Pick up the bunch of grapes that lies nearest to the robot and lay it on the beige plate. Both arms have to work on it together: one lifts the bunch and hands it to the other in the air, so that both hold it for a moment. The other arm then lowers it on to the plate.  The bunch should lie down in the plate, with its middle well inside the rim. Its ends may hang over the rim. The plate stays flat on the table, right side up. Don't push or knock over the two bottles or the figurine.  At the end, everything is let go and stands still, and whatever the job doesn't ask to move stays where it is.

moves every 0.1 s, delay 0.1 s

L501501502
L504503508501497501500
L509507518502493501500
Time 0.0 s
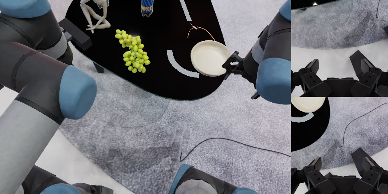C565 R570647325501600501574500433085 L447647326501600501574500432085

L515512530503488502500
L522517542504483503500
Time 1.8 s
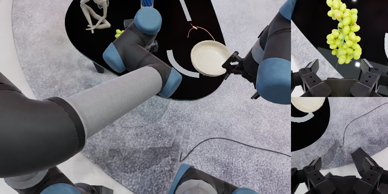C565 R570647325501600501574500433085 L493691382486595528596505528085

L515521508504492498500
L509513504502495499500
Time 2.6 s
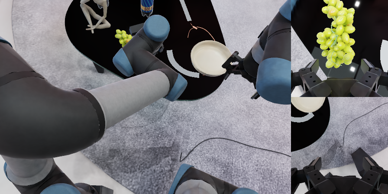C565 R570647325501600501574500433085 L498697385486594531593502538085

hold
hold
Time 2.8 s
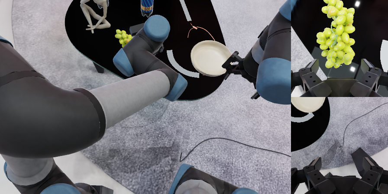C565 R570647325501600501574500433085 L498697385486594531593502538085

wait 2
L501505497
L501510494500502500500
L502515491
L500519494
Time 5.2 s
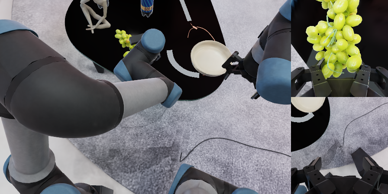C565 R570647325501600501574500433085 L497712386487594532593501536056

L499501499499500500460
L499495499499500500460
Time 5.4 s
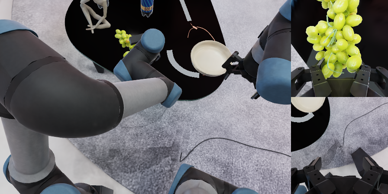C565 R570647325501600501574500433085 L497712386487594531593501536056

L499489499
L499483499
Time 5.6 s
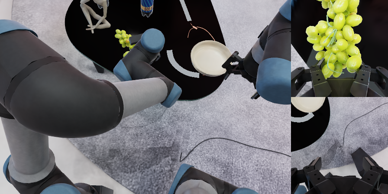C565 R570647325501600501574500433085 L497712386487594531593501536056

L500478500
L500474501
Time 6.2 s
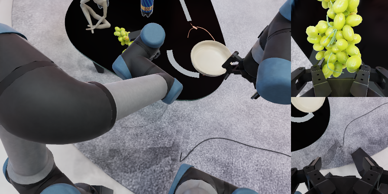C565 R570647325501600501574500433085 L496707386487594530593502536055

L502491502
L502492502
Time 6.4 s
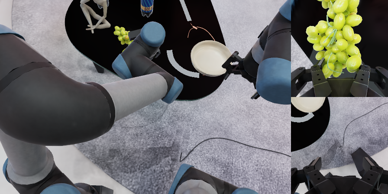C565 R570647325501600501574500433085 L496706386487594530593502536055

L502493502
L502494502
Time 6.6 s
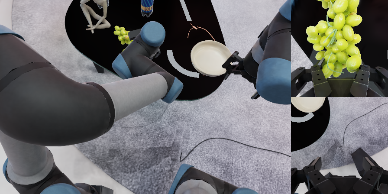C565 R570647325501600501574500433085 L496705386487594530593502536055

L501496501
L501497501
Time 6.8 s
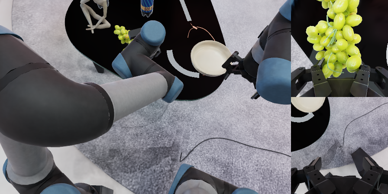C565 R570647325501600501574500433085 L497704386487594530593501536055

hold
hold
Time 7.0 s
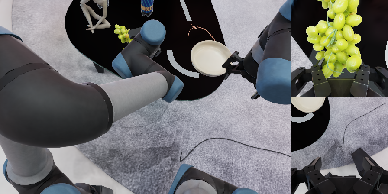C565 R570647325501600501574500433085 L497704386487594531593501536055

hold
hold
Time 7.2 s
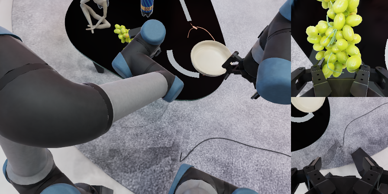C565 R570647325501600501574500433085 L497703386487594531593501536055

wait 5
L501501499
L503501498500503501490
L506500497499508501490
L510498495498513501490
L514496494497519501490
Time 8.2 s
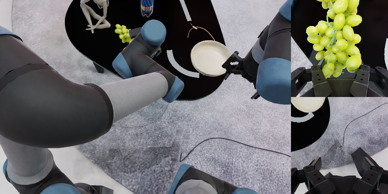C565 R570647325501600501574500433085 L497703386488594531594501534055

L519494492497524501490
L523491490497529501490
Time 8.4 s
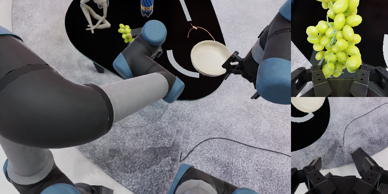C565 R570647325501600501574500433085 L499703386489595531596502527055

L526489488497534501490
L529488487497538501490
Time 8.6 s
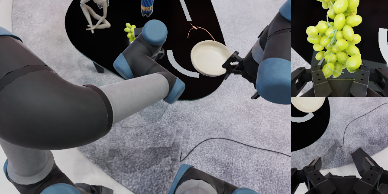C565 R570647325501600501574500433085 L502702384492595530599503516055

L531486485498542501490
L533485484498544501490
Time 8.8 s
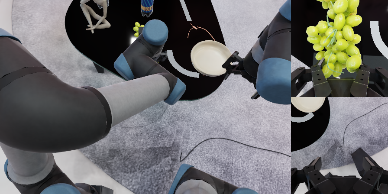C565 R570647325501600501574500433085 L505701383496595530600504501055

L535484483499546501490
L536483482500547501490
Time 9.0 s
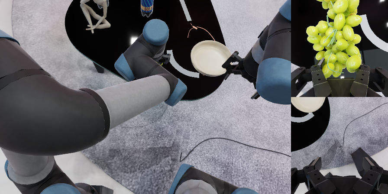C565 R570647325501600501574500433085 L509700381501596529598504482055

L536482481502548501490
L535481480503548500490
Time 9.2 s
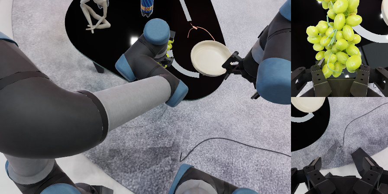C565 R570647325501600501574500433085 L513698379506596528593505464055

L534481480504548500490
L533481480504546500490
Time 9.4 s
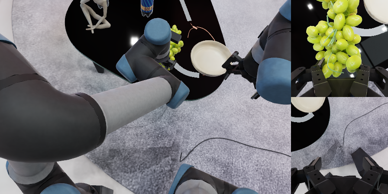C565 R570647325501600501574500433085 L517696377511596527584505446055

L531481480505544500490
L529482481506541500490
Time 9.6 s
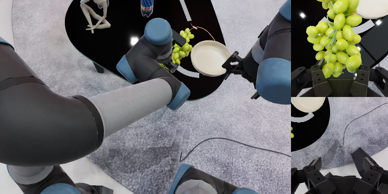C565 R570647325501600501574500433085 L521694375517595526572506431055

L526483482506538500490
L522485484506533499490
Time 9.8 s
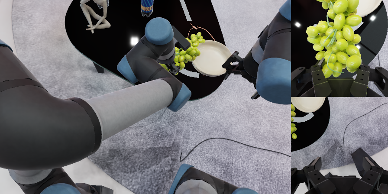C565 R570647325501600501574500433085 L525692372521595525559508420055

L519486486505528499490
L515489489504523499490
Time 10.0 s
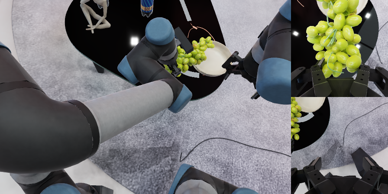C565 R570647325501600501574500433085 L528690370524594524547510412055

L511491492503517499490
L507494494502511500490
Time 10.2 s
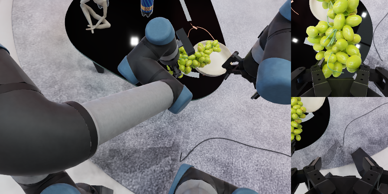C565 R570647325501600501574500433085 L530689369527593523537512408055

L504496496501506500490
L502497498501503500490
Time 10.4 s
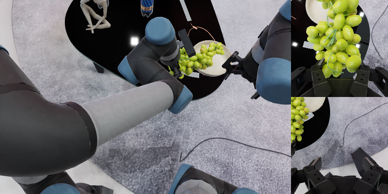C565 R570647325501600501574500433085 L530688368528593522532512406055

L501497499
L501498499
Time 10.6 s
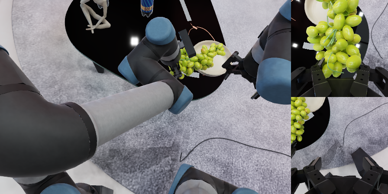C565 R570647325501600501574500433085 L531688368529593522531513406055

L500498499
hold
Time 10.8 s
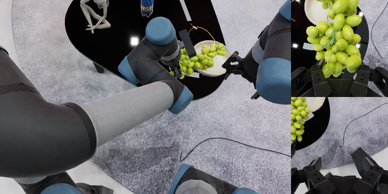C565 R570647325501600501574500433085 L531688368529593522531513406055

hold
hold
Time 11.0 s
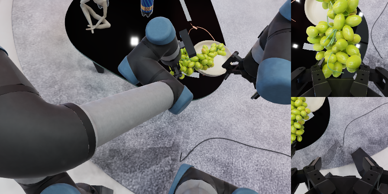C565 R570647325501600501574500433085 L531687368529593522531513406055

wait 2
R500500503500501500500
R500502513499504501500
R499505527498509501500
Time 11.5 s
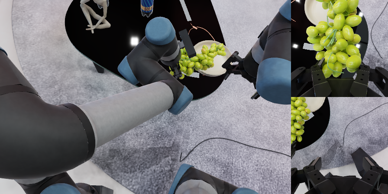C565 R570647325501600501574500433085 L531687368529593522531513406055

R497509546497515502500
R494514563496520502500
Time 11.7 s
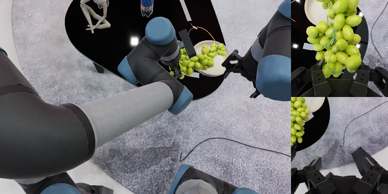C565 R570648327500600500572500431085 L531687368529593522531513406055

R490522578495524502500
R485532589494528502500
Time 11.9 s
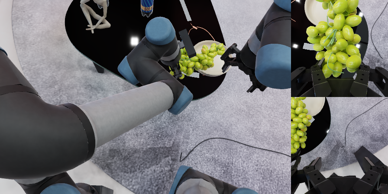C565 R569650333499600498566499425085 L531687368529593522531513406055

R480542595493530501500
R474550596493530501500
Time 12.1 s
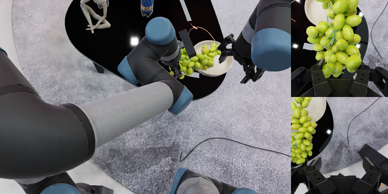C565 R568653343498600496558498418085 L531687368529593522531513406055

R470556591493529500500
R469557581494526499500
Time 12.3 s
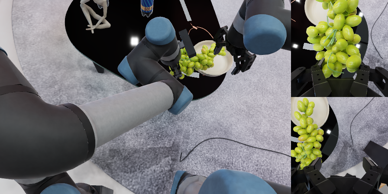C565 R565659355497600493547495412085 L531687368529593522531513406055

R470552568495522499500
R476541551496517499500
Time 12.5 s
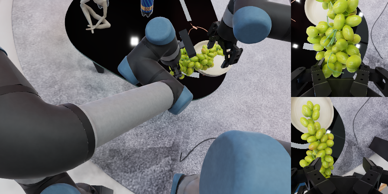C565 R562666365496599490537492407085 L531687368529593522531513406055

R483528534497511499500
R490516520499507500500
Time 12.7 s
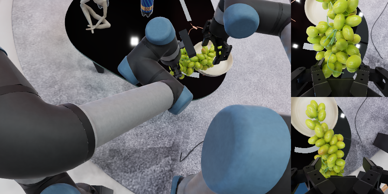C565 R559671371495599488529490405085 L531687368529593522531513406055

R495508512500503500500
R497503507
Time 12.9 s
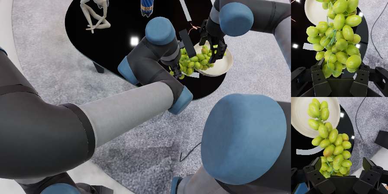C565 R557674374495599487526489404085 L531687368529593522531513406055

R499500505
R499499504
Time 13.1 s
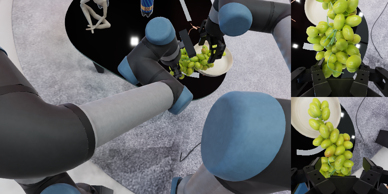C565 R557675374495599487525489404085 L531687368529593522531513406055

R499499503
R500499502
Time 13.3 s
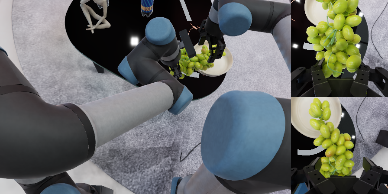C565 R557675375495599488525489404085 L531687368529593522531513406055

hold
hold
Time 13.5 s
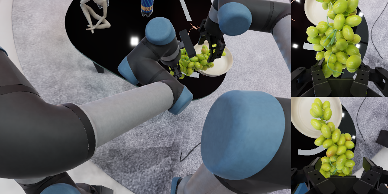C565 R557675375495599488525490404085 L531687368529593522531513406055

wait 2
R500506499499500500500
R501512500498500500500
R501514500
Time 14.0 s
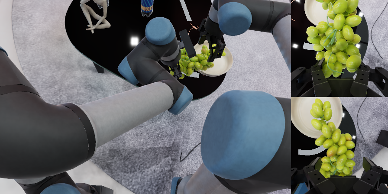C565 R557675375495599488525490404085 L531687368529593522531513406055

R501518498
R500520497
